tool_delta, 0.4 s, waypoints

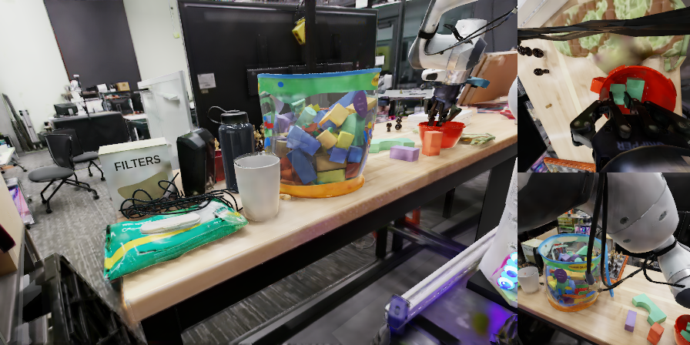R 647 198 949, -2 96 28, 25 27 -93, 30. Camera 269, -3 33 94, 100 8 0

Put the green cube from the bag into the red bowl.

R503503504502502500522
